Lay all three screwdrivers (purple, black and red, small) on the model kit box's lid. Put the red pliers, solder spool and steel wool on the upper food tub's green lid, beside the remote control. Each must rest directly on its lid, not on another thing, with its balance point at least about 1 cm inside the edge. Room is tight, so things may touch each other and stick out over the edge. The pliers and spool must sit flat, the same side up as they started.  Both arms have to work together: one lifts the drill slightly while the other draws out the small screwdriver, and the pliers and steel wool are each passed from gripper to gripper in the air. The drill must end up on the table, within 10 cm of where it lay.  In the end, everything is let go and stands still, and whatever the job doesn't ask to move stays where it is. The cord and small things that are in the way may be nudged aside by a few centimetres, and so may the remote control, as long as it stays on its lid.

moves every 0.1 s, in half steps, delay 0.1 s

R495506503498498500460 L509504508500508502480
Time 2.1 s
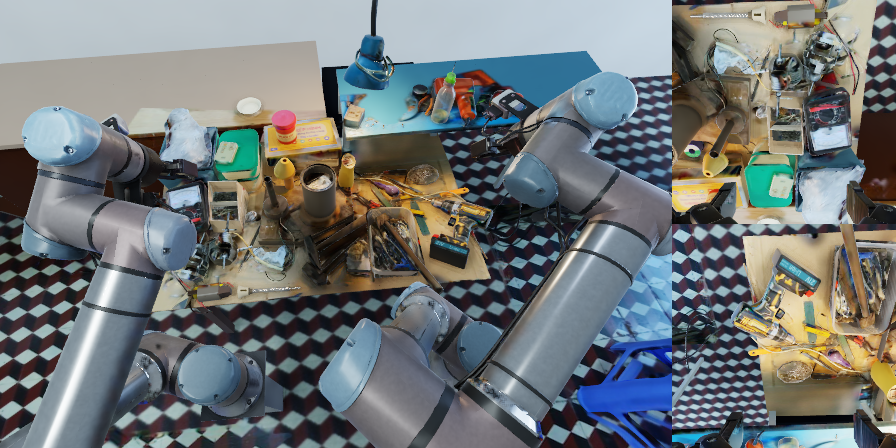C560 R586651384496588547400499493087 L408649368498588548400501493088

R491514506498496500460 L515510517499516504480
R486520508496494497460 L524514525499524506480
R484526511494494497490 L527518529499528508490
R484528511494494497467 L529518532499532508490
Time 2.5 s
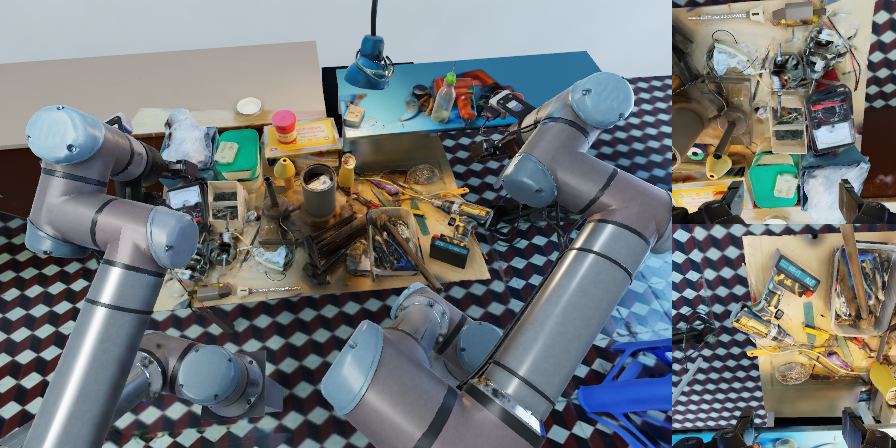C560 R585652384496589546400500492065 L409650369499588548400500499073

R482528511494492497482 L531520532498534510500
R481528513494492497493 L533520532498534510500
R481528513494492497493 L533520532500534510500
R481528513494492497500 L533520532500534510500
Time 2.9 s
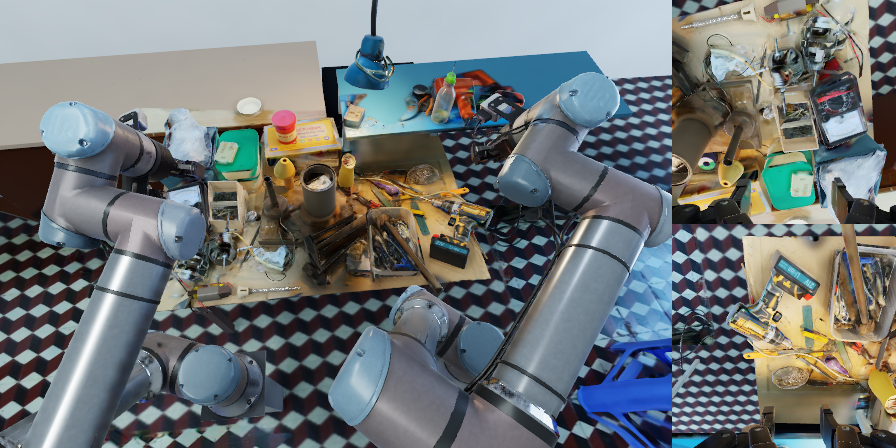C560 R583655386496590544401501489040 L413652373502588547401496512068

R481530513494492497500 L533520532501534508500
R481530513494492497500 L533520532499534508500
R482530511494494499500 L531520532499532508500
R482530511494494499500 L531520532498532510500
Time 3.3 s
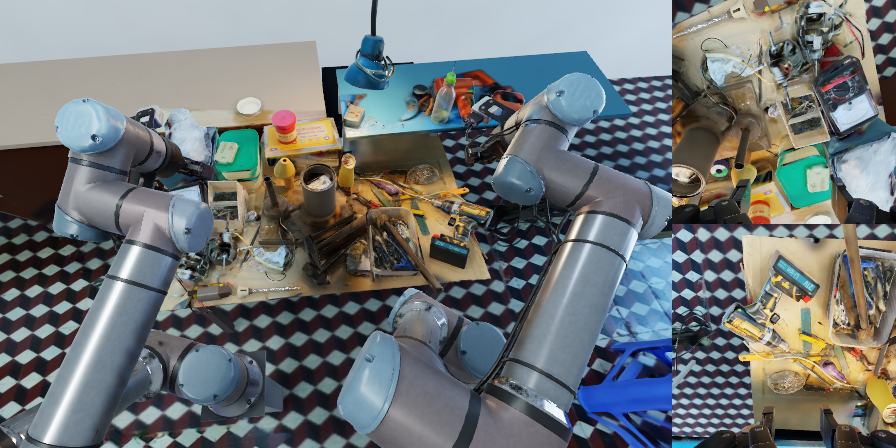C560 R581658387495591542401502486040 L416654377506588547404492526068

R482530511494494499500 L531520534498534510500
R481530513494492497500 L533520534498534510500
R481528513494492497500 L533518534499534508500
R481528513494492497500 L533516534501534508500
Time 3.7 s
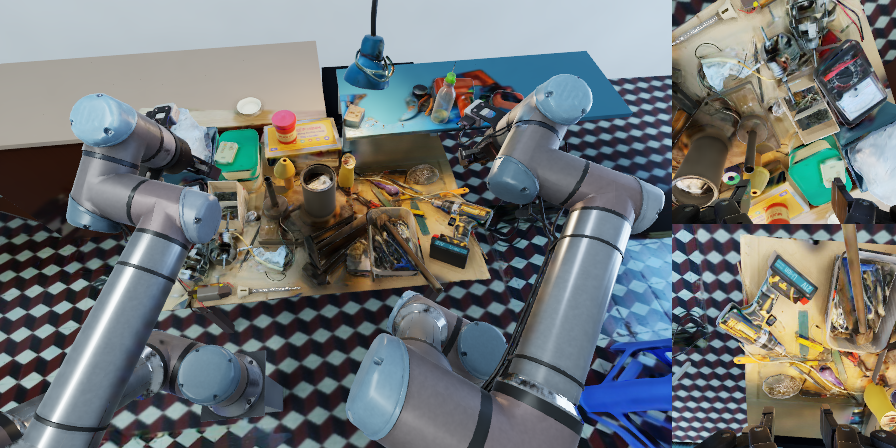C560 R579662389495592540402502483040 L420657380508589545409489539068

R481528513494492497500 L533516532501534508500
R481530513494492497500 L533516532501534508500
R484530511494492497500 L533516532500532510500
R482530511494492497500 L533516532498534510500
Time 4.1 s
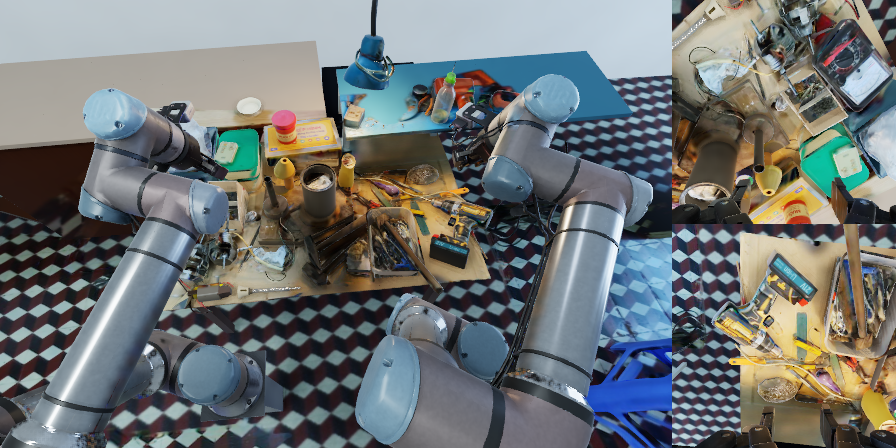C560 R577665390495593537402503479040 L424659384511589544415486551068

R482530511494492497500 L533518534498534510500
R481528513494492497500 L533518534499534508500
R481528513494494497500 L533518534501534508500
R481528513494494497500 L533516534501534508500
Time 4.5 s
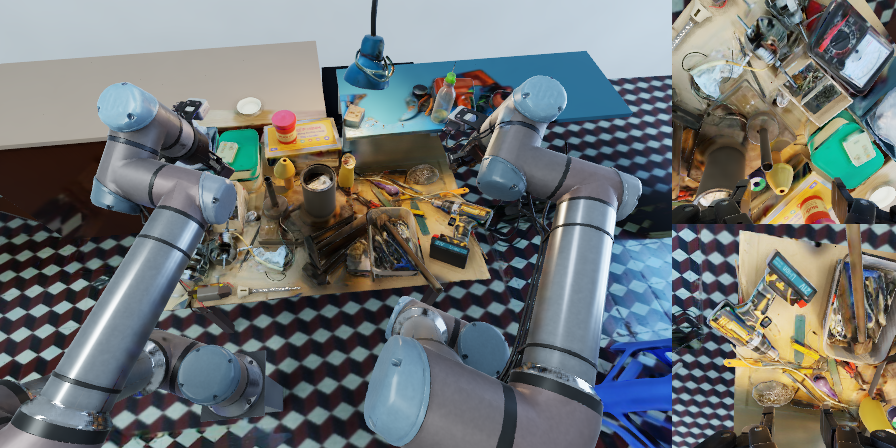C560 R575668391495594535403504476040 L428661388514590541424483563068

R481528513494494497500 L533516534501534508500
R481530513494492497500 L533516532500534510500
R482530511494492497500 L533516532498532510500
R482530511494492499500 L533518532498532510500
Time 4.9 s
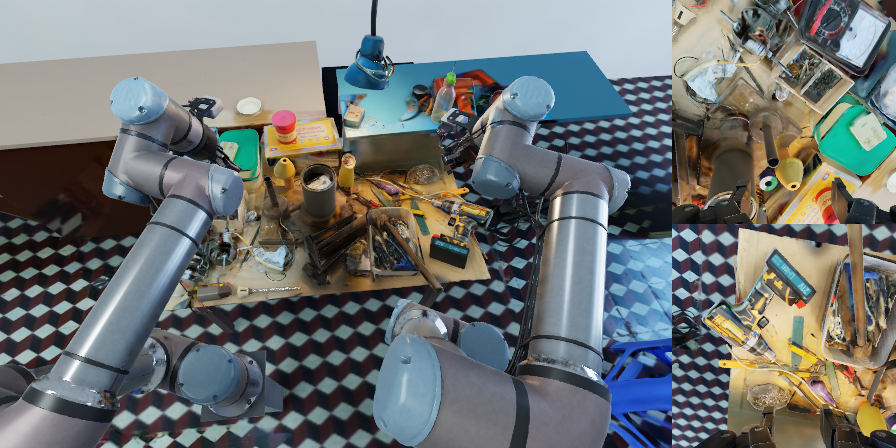C560 R572672393495594533404504473040 L431664392516591539434480573068

R482530511494492499500 L533518532499534508500
R481530513494492497500 L533518534499534508500
R481528513494492497500 L531518534501534508500
R481528513494492497500 L533516534501534508500
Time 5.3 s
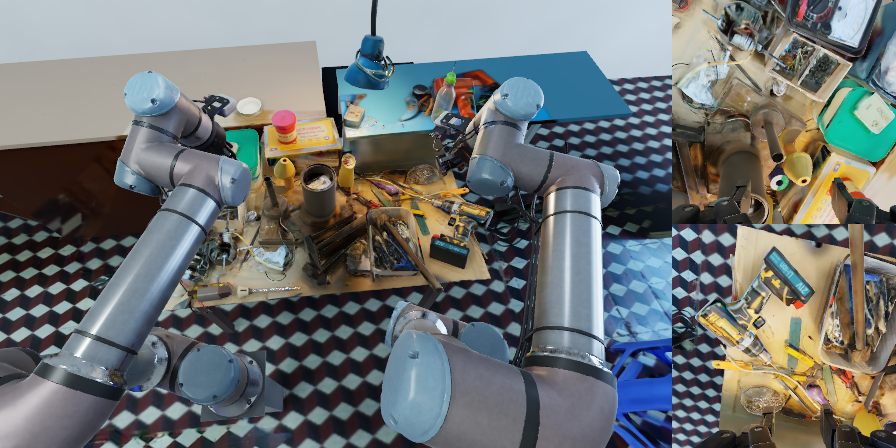C560 R570675394495595530405504470040 L435666396518592536446479581068

R481528513494492497500 L533516534501534508500
R482530511494492497500 L533518534500534510500
R482530511494492497500 L533518532498532510500
R482530511494492497500 L533518532498534510500
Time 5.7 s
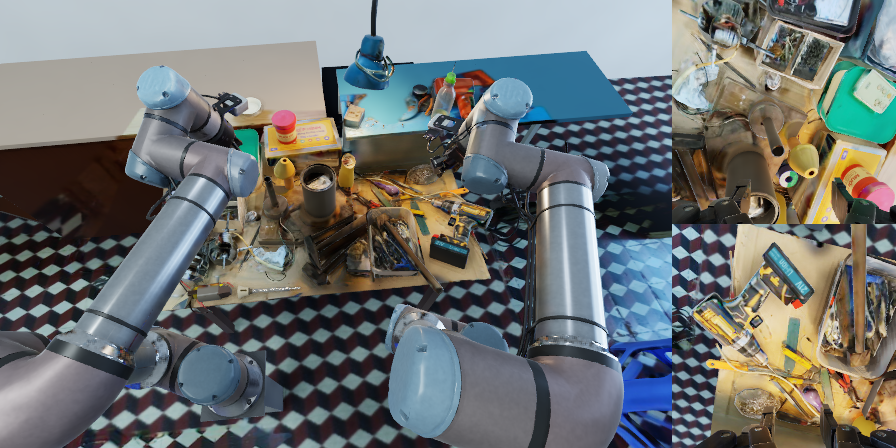C560 R568678396495596528406505467040 L438668399519592534457477587068

R482530511494492497500 L533518532499534508500
R481528513494492497500 L533518532499534508500
R481528513494494497500 L531518532501534508500
R481528513494494497500 L531518532501534508500
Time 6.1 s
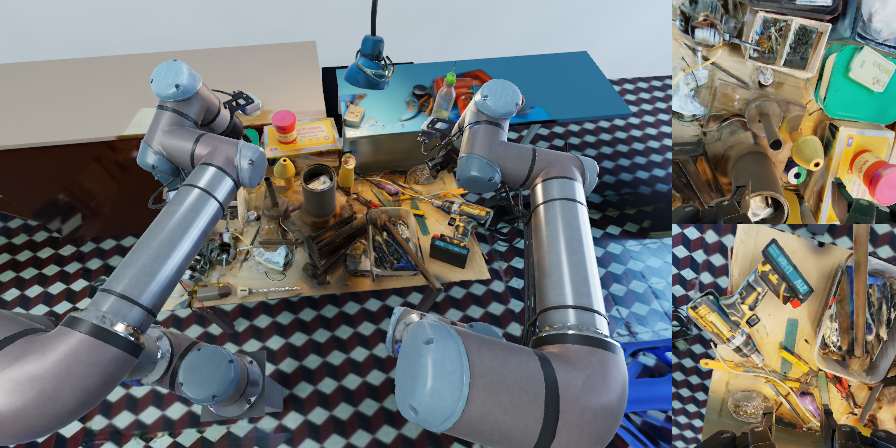C560 R566682397495597526407505463040 L443671403520593530472476593068

R481528513494494497500 L531518532500534510500
R481528513494492497500 L533518534500534510500
R481528513494492497500 L533518534498532510500
R481528513494492497500 L533518532498532510500
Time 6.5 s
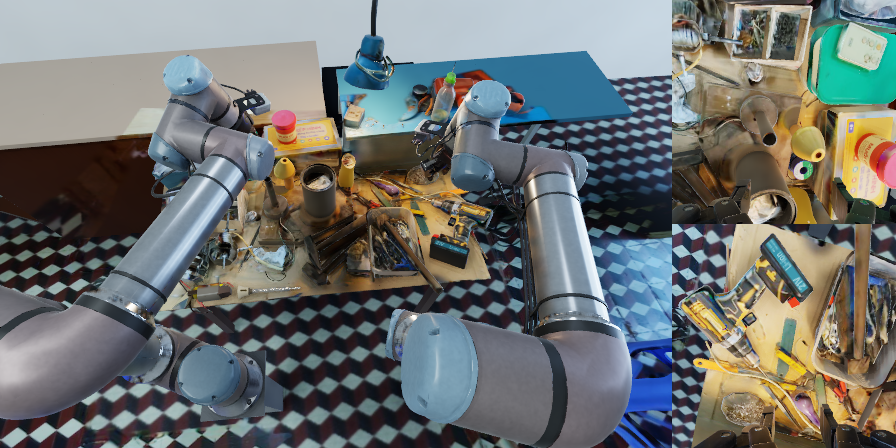C560 R564685398496597523408505461040 L446673407520594527487475596068

R481528513494492497500 L533518532499532508500
R481526513494492497500 L533518532499534508500
R481526513494492497500 L531518532499534508500
R481526513494492497500 L531518532499534508500
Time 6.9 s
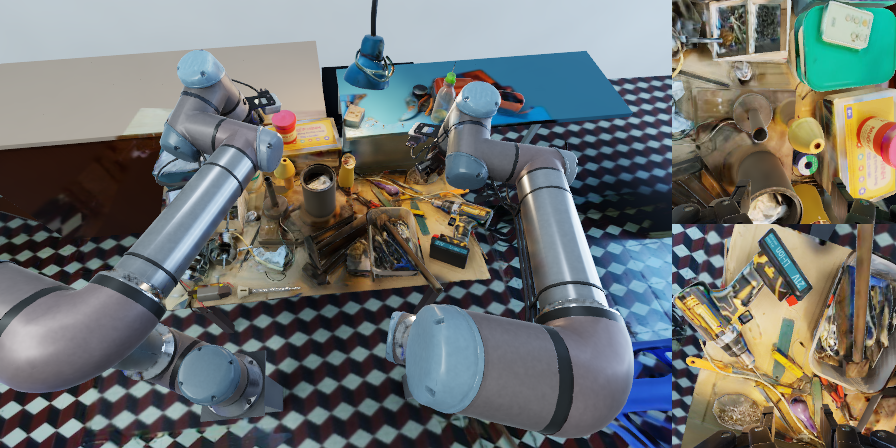C560 R561689400496598520410505458040 L450675411520595524501476597068

R481526513496492497500 L531518534498534510500
R481526515496492497500 L533518534498534510500
R481526515496492497500 L531518532500534510500
R481526513494492497500 L531518532500534510500
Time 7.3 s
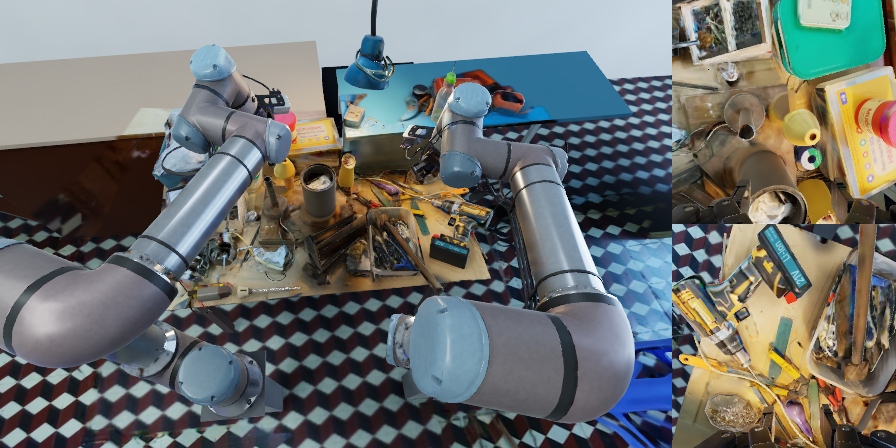C560 R559692401496598518411505455040 L453677414520596521513476596068

R481526513494492497500 L531518532501534508500
R481526513494492497500 L533518534499534508500
R481526515494492497500 L531518534499532508500
R481526515494492497500 L533520534499532508500
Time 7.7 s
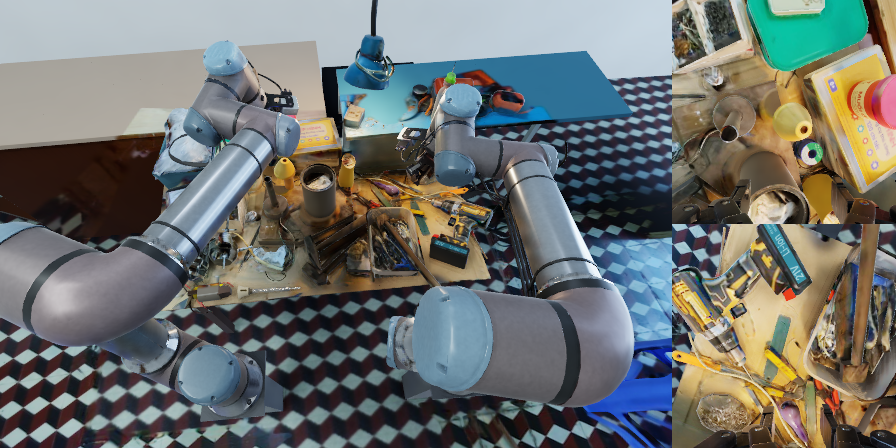C560 R557696402497599516413505452040 L457680419519597517530477593068

R481526515494492497500 L533520532498534510500
R481526515494492497500 L533520532498534510500
R481524513496492497500 L531518532500534510500
R481524513496492497500 L531518532500534510500
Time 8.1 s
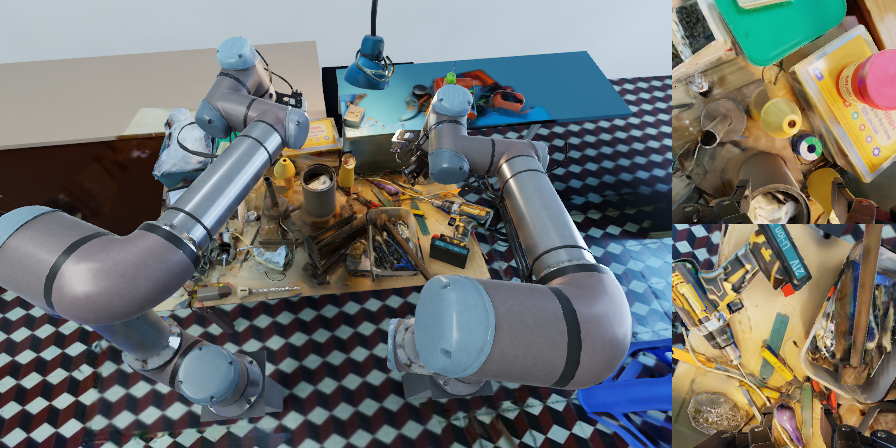C560 R555699404498599513414505449040 L461682423518597514543479588068

R481526513496492497500 L531518534500534510500
R481526515494492497500 L531520534498534510500
R481526515494492497500 L531520534499532508500
R481526515494492497500 L531520534499532508500
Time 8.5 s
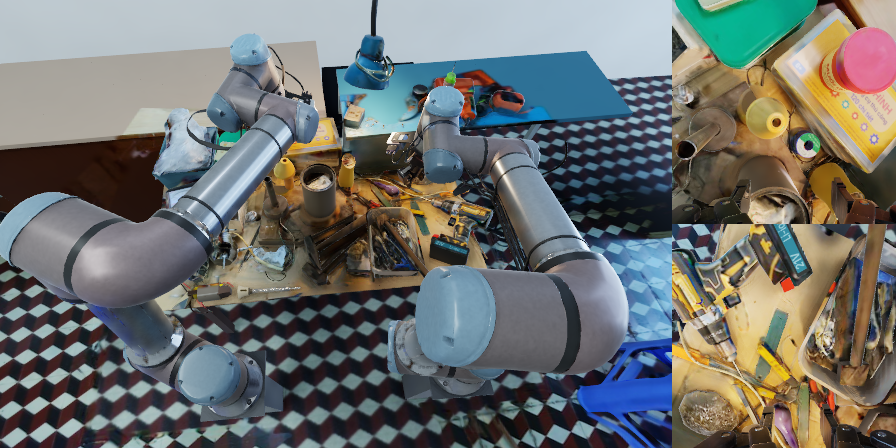C560 R553702405498599512416505446040 L464684426516598512554481582068

R481526515494492497500 L531520532499534508500
R479526515494492497500 L531520532498534510500
R479526515494492497500 L531520532498534510500
R479526515494492497500 L531522532498532510500
